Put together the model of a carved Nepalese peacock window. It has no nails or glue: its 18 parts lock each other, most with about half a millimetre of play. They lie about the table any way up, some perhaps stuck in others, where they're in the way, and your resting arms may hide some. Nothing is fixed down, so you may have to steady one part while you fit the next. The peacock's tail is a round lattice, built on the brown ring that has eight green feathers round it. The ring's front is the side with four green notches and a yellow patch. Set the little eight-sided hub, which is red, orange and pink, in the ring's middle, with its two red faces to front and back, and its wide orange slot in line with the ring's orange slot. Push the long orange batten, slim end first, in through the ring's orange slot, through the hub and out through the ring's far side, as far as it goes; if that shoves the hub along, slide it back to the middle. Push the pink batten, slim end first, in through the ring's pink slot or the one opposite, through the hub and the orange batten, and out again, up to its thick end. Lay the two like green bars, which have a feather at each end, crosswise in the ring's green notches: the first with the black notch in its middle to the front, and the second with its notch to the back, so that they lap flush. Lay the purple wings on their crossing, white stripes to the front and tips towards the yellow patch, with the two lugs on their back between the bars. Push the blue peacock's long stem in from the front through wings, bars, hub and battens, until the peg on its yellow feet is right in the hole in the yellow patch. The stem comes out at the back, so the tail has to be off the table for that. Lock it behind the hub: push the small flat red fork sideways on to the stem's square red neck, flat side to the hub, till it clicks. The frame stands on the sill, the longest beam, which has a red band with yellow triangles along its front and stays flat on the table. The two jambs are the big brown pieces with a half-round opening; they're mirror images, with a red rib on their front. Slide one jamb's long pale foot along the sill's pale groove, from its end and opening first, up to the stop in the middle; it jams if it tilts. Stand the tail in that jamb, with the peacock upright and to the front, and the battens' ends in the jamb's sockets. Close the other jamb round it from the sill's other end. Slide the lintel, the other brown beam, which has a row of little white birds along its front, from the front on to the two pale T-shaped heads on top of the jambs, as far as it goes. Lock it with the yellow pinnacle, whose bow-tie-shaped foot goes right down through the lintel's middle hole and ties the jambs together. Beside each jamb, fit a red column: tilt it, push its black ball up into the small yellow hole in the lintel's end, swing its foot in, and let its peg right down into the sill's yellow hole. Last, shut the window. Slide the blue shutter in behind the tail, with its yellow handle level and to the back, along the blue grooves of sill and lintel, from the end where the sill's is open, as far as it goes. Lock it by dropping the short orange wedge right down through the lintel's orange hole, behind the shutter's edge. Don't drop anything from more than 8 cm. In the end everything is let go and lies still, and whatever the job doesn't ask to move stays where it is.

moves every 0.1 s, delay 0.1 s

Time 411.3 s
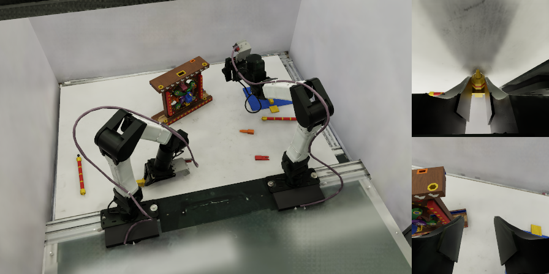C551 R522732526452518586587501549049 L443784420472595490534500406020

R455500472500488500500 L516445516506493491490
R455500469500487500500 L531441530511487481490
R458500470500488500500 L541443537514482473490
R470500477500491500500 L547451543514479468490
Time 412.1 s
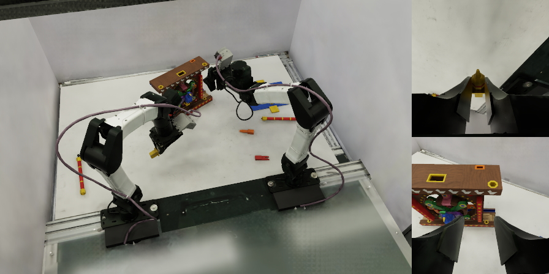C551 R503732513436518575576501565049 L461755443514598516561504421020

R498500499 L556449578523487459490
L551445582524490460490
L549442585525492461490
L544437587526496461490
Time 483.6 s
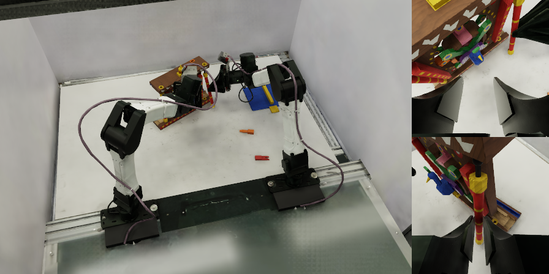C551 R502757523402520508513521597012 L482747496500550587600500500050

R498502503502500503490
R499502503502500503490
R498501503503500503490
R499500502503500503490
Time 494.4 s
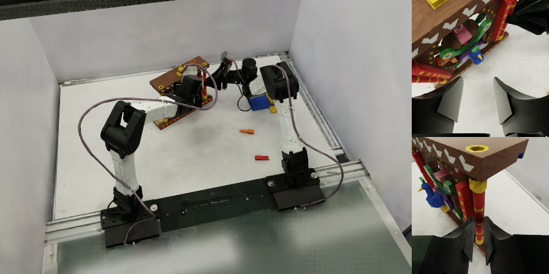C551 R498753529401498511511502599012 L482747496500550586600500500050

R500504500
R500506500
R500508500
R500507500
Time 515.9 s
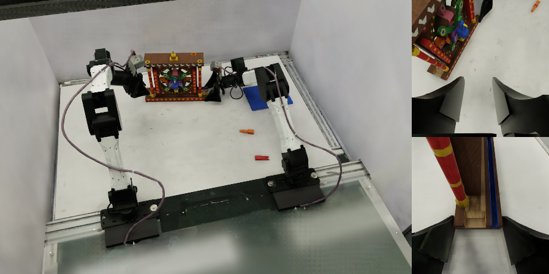C551 R497782540404526498498501600073 L442738501580546540545499411046

R500500500500500500460 L499499502
R500500500500500500460 L498499502
R501500500500500500460 L499499502
L499498501
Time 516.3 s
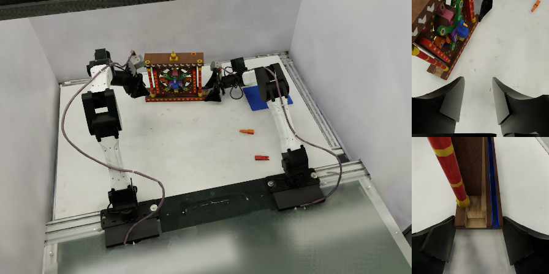C551 R497782540404526497498501600072 L441738502580546540545499411046

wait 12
R500500498
R500500497500501500490
R501500496
R502500495500502500490
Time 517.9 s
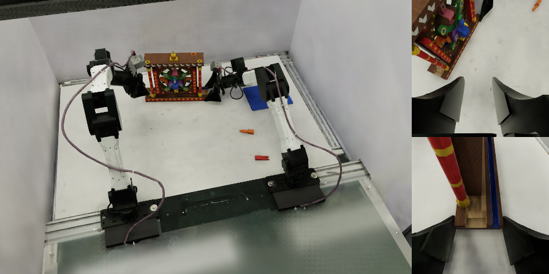C551 R497782540403526498498501600072 L441738502579546540545499411046

R502500494
R503500493500503499490
R503500493499504498490
R503500492499504498490
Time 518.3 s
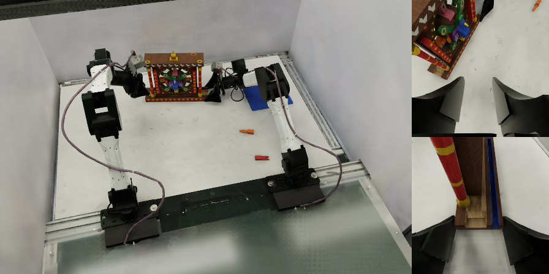C551 R497782539403524499499501600072 L441738502579546540545499411046

R503500493499504498490
R503500493499504498490
R503500493499504498490
R504500493499504497490
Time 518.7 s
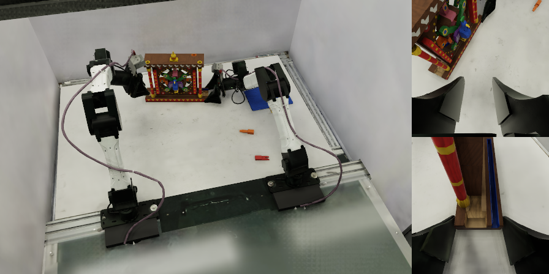C551 R497782537403524501501500600072 L441738502579546540545499411046

R504500493499504497490
R504501492499504497490
R504500492499505497490
R504500492499505498490
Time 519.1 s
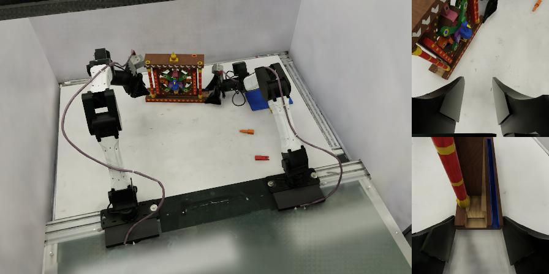C551 R498782536403524503503500600072 L441738502579546540545499411046

R505501492498505498490
R505500492498505498490
R505500492498505498490
R505500491498506497490
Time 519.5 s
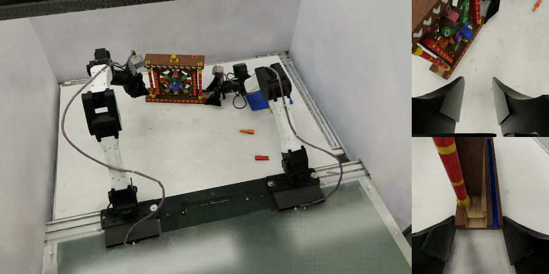C551 R498782534403524506506500600072 L441737502579546540545499411046

R505500491498506497490
R505500490498506498490
R505500490498506498490
R505500490498507498490
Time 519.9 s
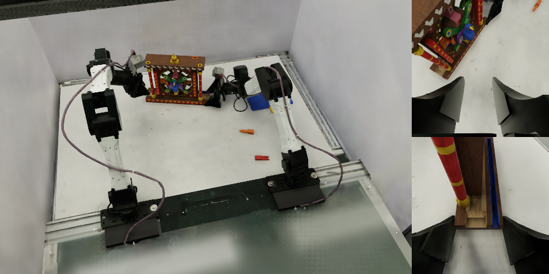C551 R498782532403524509509500600072 L441737502579546540545499411046

R505500490498507498490
R505500490498507498490
R505500490498507498490
R505500489498508498490
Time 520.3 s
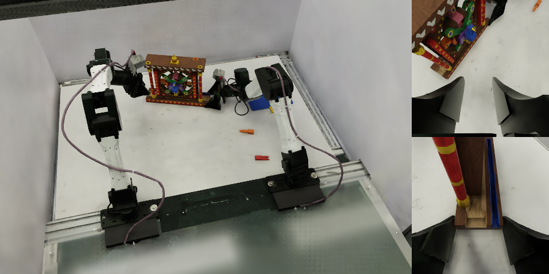C551 R499782529404524513513499599072 L441737502579546540545499411046

R505500488498508498490
R505500488498509498490
R505500488498509498490
R505500488498509498490
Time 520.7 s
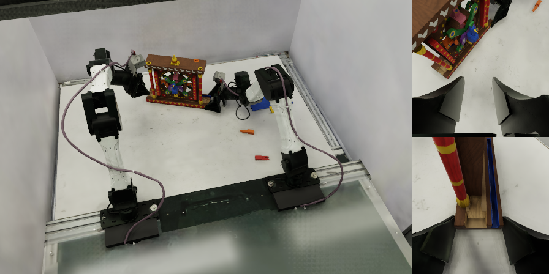C551 R499782526405524518518499598072 L441737502579546540545499411046

R504500488498509498490
R504500488498510498490
R504500488498510498490
R504500489498510498490
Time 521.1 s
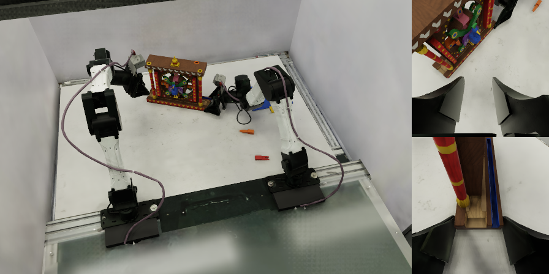C551 R499782522406524523523499597072 L441737502579546540545499411046

R503500491497509499490
R503500492497509499490
R503499491497509499490
R504499491497509499490
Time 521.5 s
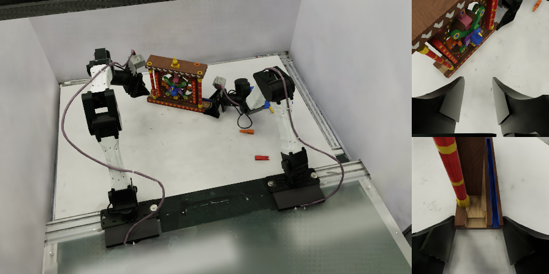C551 R499782519407524527528499596073 L441737502579546540545499411046

R504499494497508499490
R504500497497506499490
R504499499497505499490
R504499499497505499490
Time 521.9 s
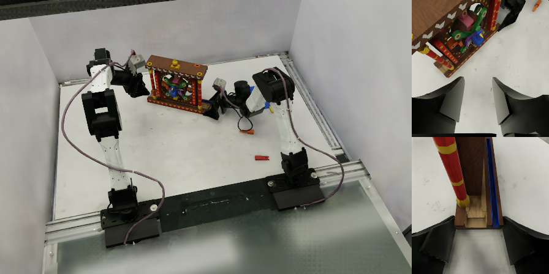C551 R499782518408524530531499595073 L441737502579546540545499411046

R504499500497505499490
R504499500497505499490
R504499500497505499490
R503499500497504499490
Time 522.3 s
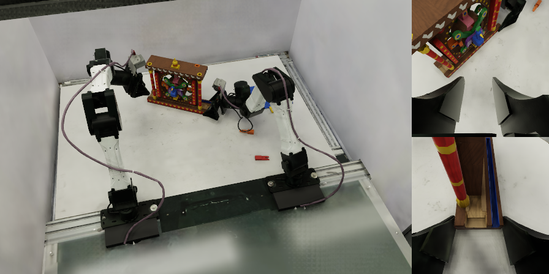C551 R499782517408525531532499595073 L441737502579546540545499411046

R503499501498503500490
R502499501
R502499502
R502499502
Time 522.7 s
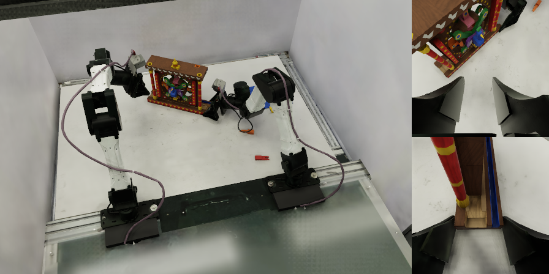C551 R499782516409526532533499594073 L441737502579546540545499411046

R502499502
R502499502
R501499502
R501499502
R501499501
R501499501
R501499499498502500490
R501499496498504501490
R501499494498505500490
R500499493500506500490
R499500493500506500490
R498500494501506500490
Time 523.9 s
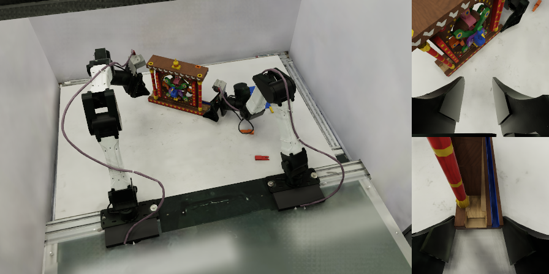C551 R500782514410527536537502593072 L441737502579546540545499411046

R498500494501507501490
R498500494501507501490
R497500493501507501490
R496500493501508500490
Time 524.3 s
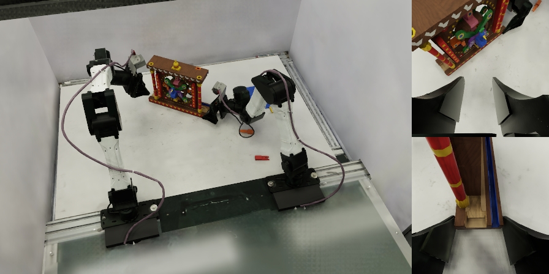C551 R499782512412527539541502591072 L441737502579546540545499411046

R496500492501508500490
R496500491501509500490
R496500492501508500490
R496500492501508500490
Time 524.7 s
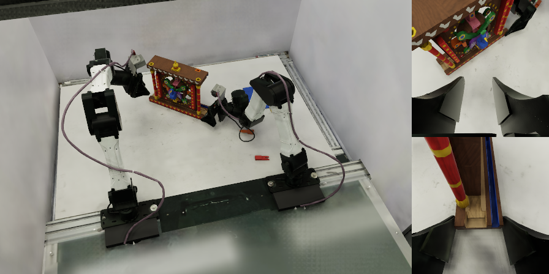C551 R498782508415527544547502588072 L441737502579546540545499411046

R495500493502508500490
R494500492502509500490
R494500492502509500490
R494499492502509500490
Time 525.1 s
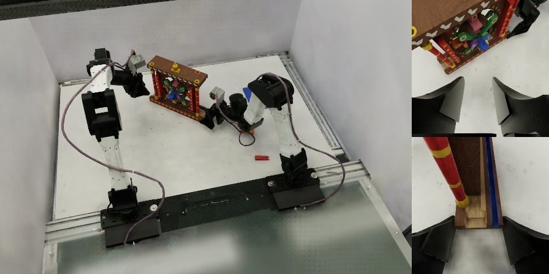C551 R497782505417528549552502586072 L441737502579546540545499411046

R496499494502510500490
R495500494503510500490
R495499494503510500490
R495499495503510500490
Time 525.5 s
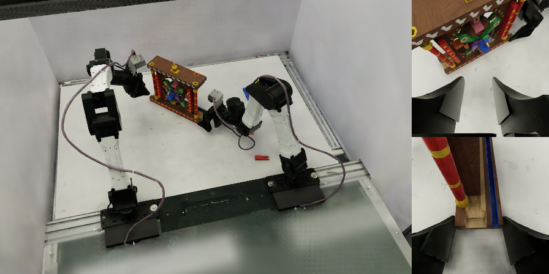C551 R496782502421528554557503582073 L441737502579546540545499411046

R495500495503510500490
R495499495503510500490
R495499495503510500490
R495499495503510500490
